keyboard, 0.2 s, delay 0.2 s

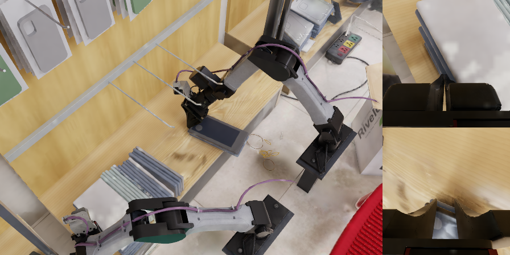R -9 1242 818, -66 74 -10, 23 33 92, 33. L -299 1210 396, -22 48 85, 92 -19 35, 0. Camera 1274, 0 84 54, 100 0 0

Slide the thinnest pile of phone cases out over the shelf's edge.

R> d5 s3 x1
